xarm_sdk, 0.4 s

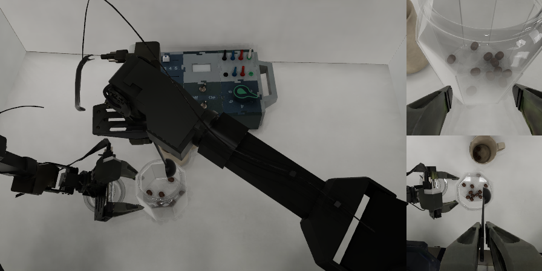R 270 79 336, 16 1 -99, 9 -100 0, 2. L 271 148 56, 6 -80 -59, -100 -10 3, 66. Camera -4 -13 869, 47 1 -88, 3 -100 0
right.set_servo_cartesian([270.4, 78.6, 336.1, -180.0, -9.4, 4.9])
right.set_gripper_position(31)
left.set_servo_cartesian([270.9, 148.0, 56.3, 177.6, -53.5, -82.5])
left.set_gripper_position(840)

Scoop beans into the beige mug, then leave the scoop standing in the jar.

right.set_servo_cartesian([288.5, 78.2, 304.6, -177.4, -6.1, 14.6])
right.set_gripper_position(0)
left.set_gripper_position(849)
